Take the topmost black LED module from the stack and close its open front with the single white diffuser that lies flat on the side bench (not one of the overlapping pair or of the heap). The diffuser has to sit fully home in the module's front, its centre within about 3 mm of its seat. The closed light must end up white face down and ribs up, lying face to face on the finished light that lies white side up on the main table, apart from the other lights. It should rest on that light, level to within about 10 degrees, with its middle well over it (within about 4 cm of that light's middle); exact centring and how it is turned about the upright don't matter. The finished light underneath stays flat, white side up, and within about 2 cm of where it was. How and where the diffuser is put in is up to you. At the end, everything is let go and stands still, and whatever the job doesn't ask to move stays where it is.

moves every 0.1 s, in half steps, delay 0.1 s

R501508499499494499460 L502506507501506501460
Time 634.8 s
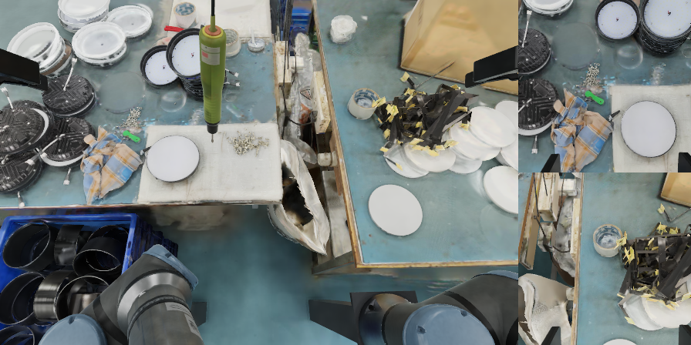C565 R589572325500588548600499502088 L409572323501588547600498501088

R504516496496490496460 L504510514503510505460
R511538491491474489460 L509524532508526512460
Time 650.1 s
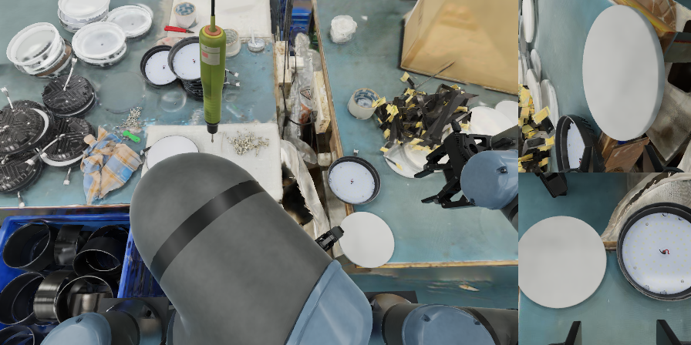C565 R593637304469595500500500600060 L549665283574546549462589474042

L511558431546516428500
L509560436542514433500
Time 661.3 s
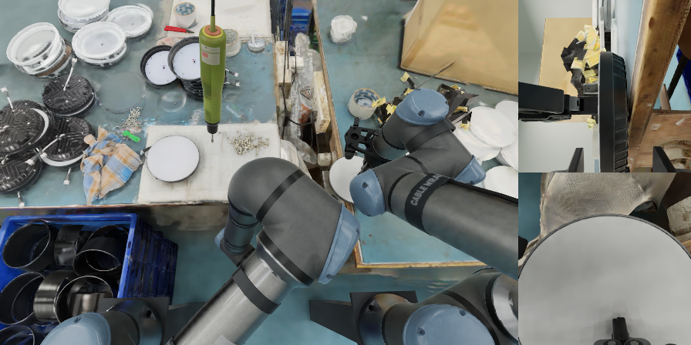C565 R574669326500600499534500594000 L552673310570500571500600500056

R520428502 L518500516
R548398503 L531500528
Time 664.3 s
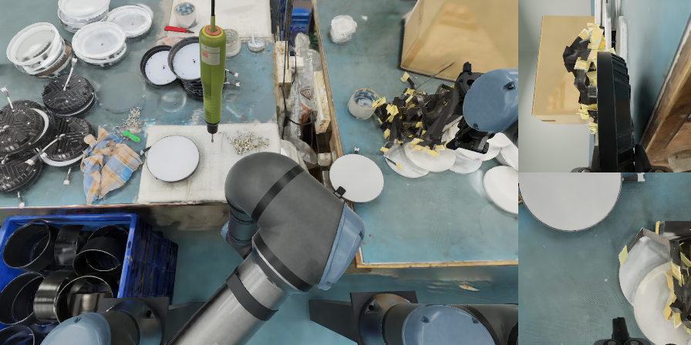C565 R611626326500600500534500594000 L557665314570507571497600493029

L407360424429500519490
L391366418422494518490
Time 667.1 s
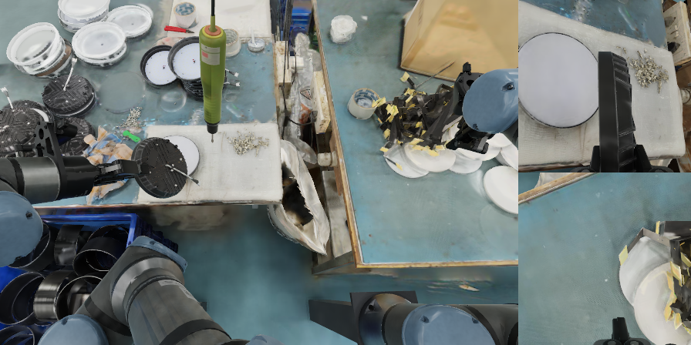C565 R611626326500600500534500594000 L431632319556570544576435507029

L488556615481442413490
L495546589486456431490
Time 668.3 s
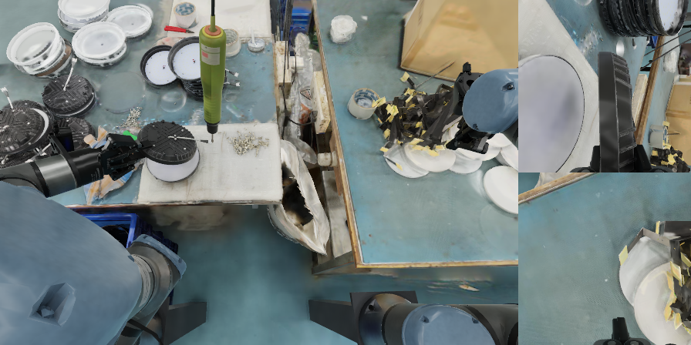C565 R611626326500600500534500594000 L430640336567547558536412530029

hold
L501508501
L503518503
L506534505
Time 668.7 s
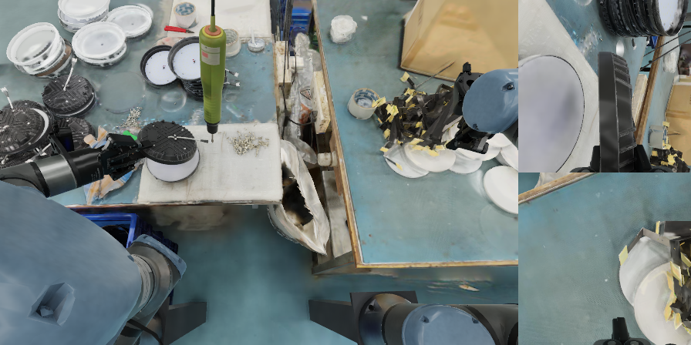C565 R611626326500600500534500594000 L430641336567547558536412530029

L509548508
L509548508
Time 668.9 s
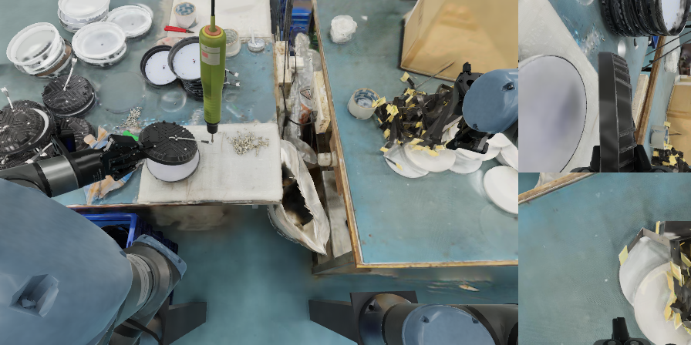C565 R611626326500600500534500594000 L430643336567547558536412530029

L507546507
L503540503500500500523
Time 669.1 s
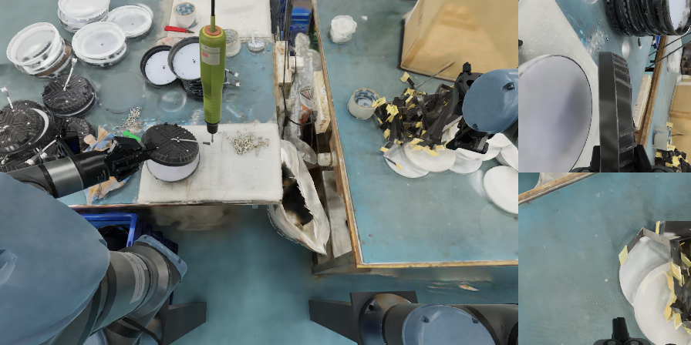C565 R611626326500600500534500594000 L431646337567547558536412530029

L500538500500500500523
L494540495500500500523
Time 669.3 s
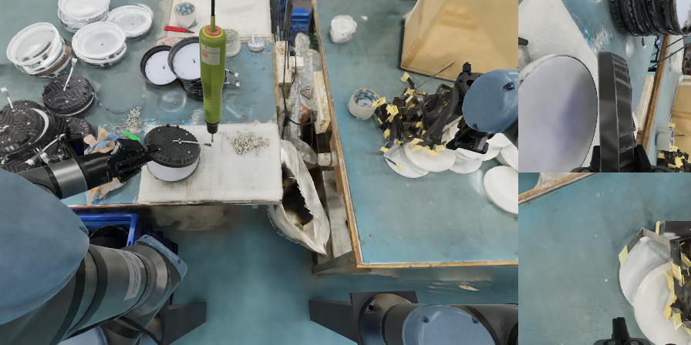C565 R611626326500600500534500594000 L431648337567547558536412530029

L490546491500502500523
L487550488500500500520
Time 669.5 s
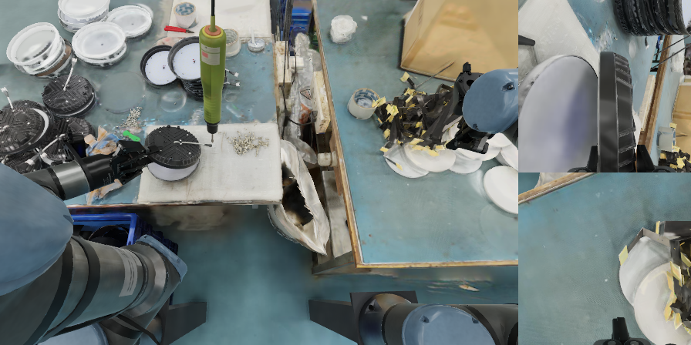C565 R611626326500600500534500594000 L431651337567547558536412530048

L485550487
L487544488
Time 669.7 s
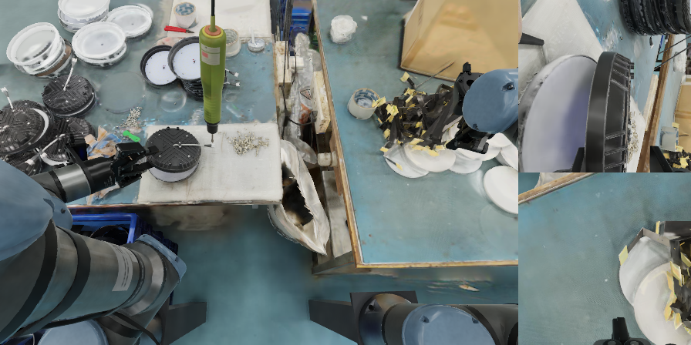C565 R611626326500600500534500594000 L430654336567547558536412530052

L488536489
L491524492
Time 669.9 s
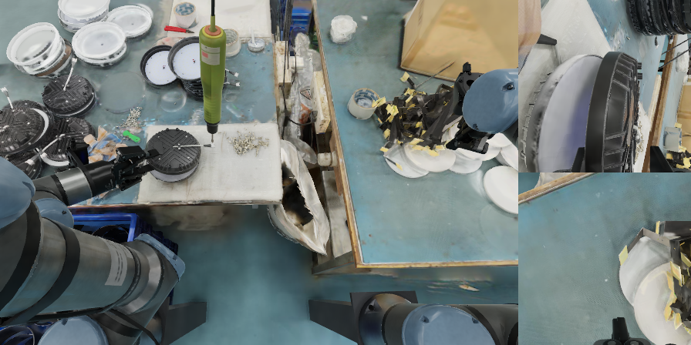C565 R611626326500600500534500594000 L429656335567547558536411530052

L494514495
L497508497
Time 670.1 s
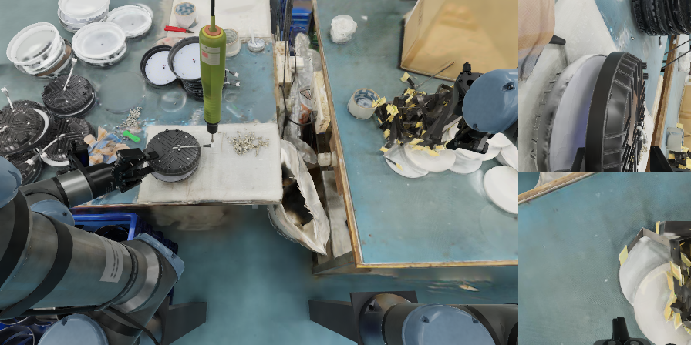C565 R611626326500600500534500594000 L429657335567547558536411530052

L499504499
hold
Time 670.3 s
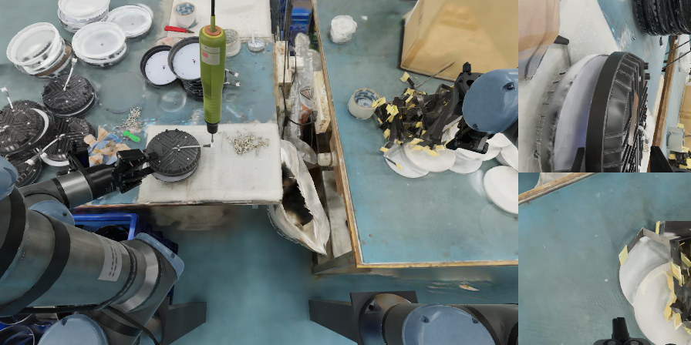C565 R611626326500600500534500594000 L429658335567547558536411530052

hold
hold
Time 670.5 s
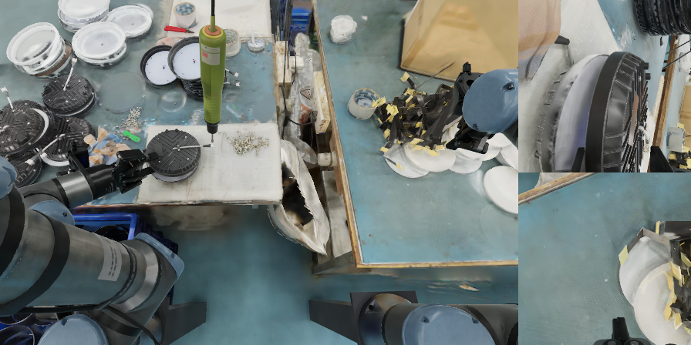C565 R611626326500600500534500594000 L429658335567547558536412530052

L496500496
L493500493
L484500488
L478500483
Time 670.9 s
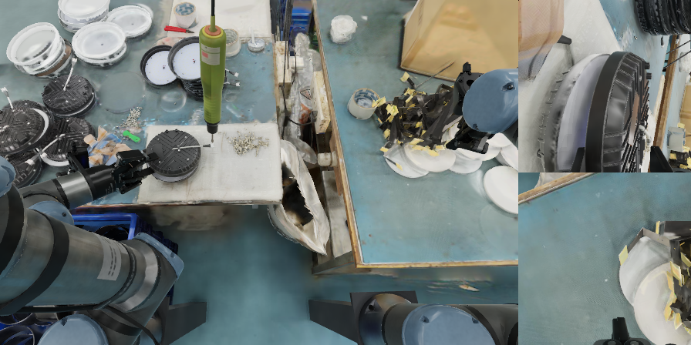C565 R611626326500600500534500594000 L428658334567547558535412530052

L468494476
L462488471
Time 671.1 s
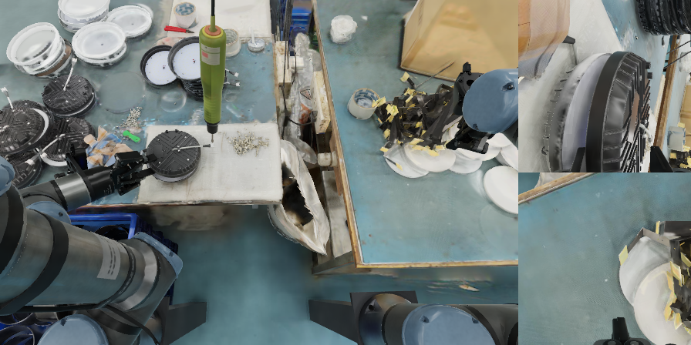C565 R611626326500600500534500594000 L427658333567547558535412530052

L454458464
L451432459
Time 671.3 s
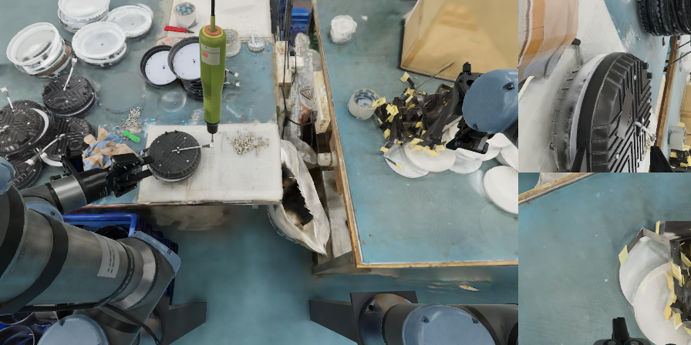C565 R611626326500600500534500594000 L424657331567547558535412530052

L451402459
L453380460
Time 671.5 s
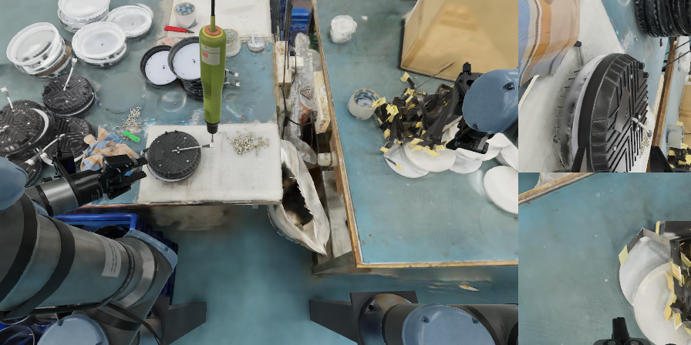C565 R611626326500600500534500594000 L421653328567547558535412530052

L463390467
L472406475
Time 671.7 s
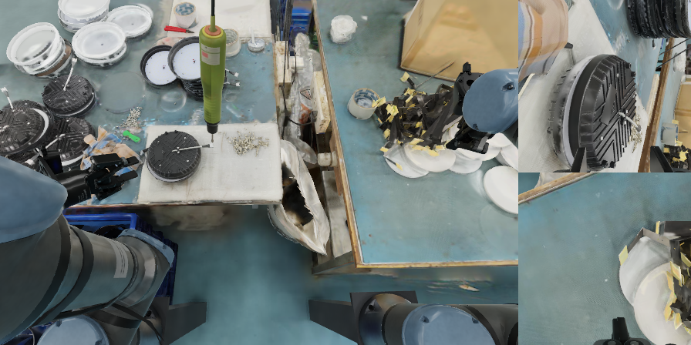C565 R611626326500600500534500594000 L418646326567547558535412530052

L482436484
L490460491
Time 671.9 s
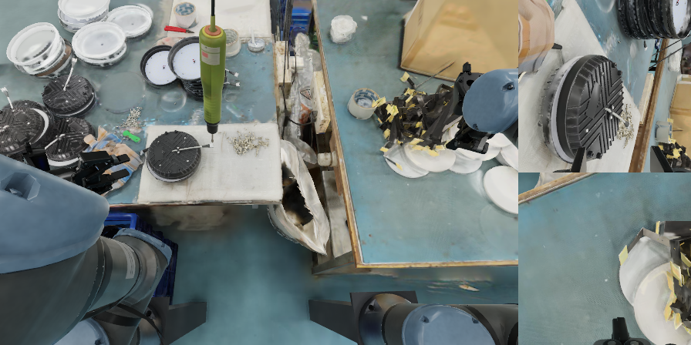C565 R611626326500600500534500594000 L417641325567547558535412530052

L494478495
L497488497
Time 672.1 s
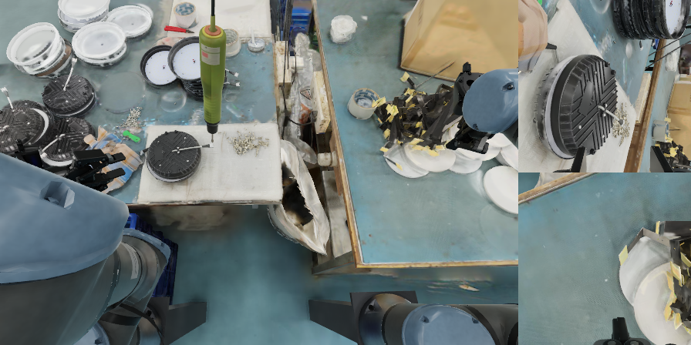C565 R611626326500600500534500594000 L416639324567547558535412530052

L499492499
L497496500
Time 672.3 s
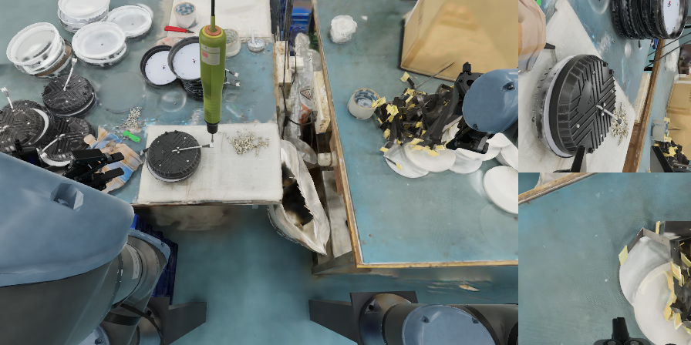C565 R611626326500600500534500594000 L416638324567547558535412530052

L499496501
hold
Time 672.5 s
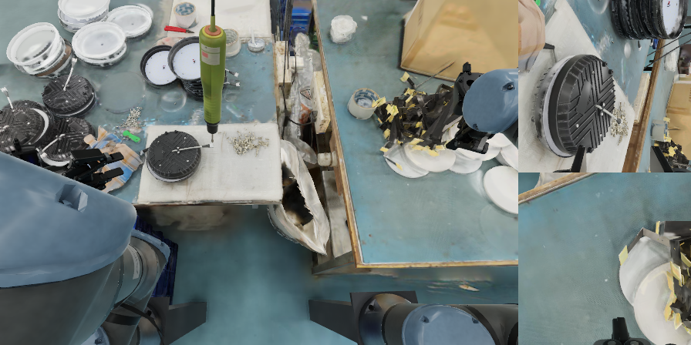C565 R611626326500600500534500594000 L416638324567547558536412530052

hold
hold
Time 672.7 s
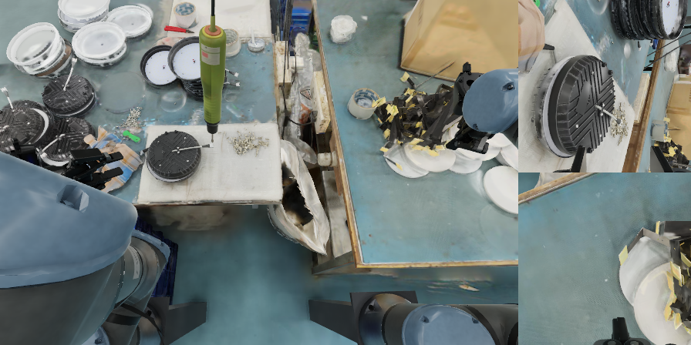C565 R611626326500600500534500594000 L416638324567547558536412530052

hold
hold
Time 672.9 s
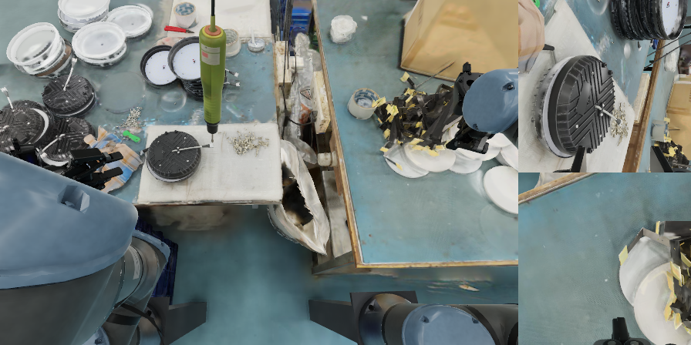C565 R611626326500600500534500594000 L416638324567547558536412530052

hold
hold
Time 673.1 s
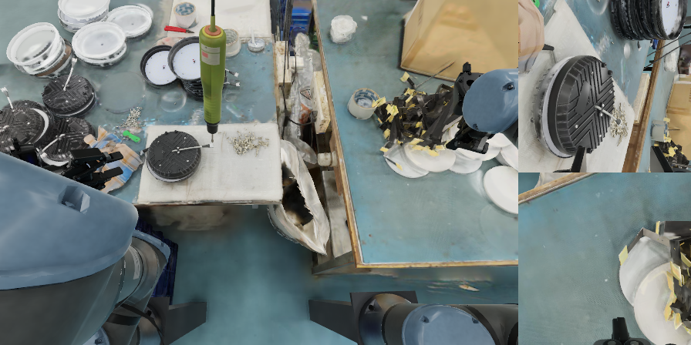C565 R611626326500600500534500594000 L416638324567547558536412530052

hold
hold
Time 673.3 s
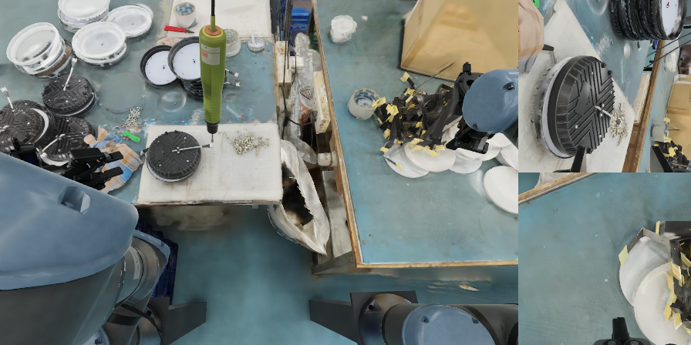C565 R611626326500600500534500594000 L416638324567547558536412530052

hold
hold
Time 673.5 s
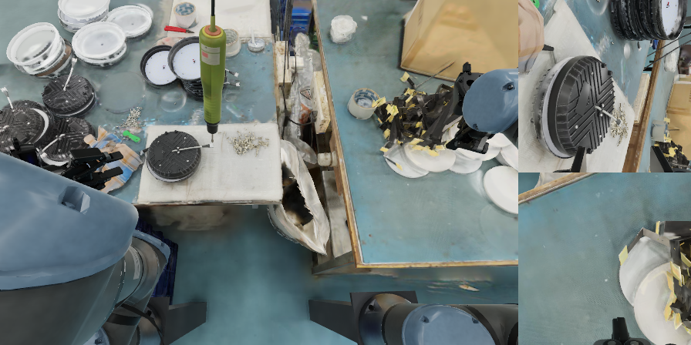C565 R611626326500600500534500594000 L416638324567547558536412530052

hold
hold
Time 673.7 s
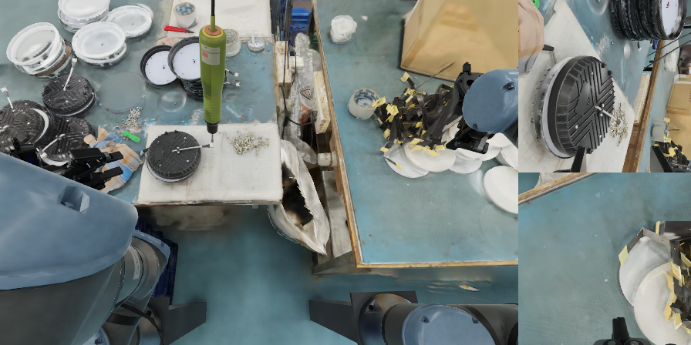C565 R611626326500600500534500594000 L416638324567547558536412530052

done
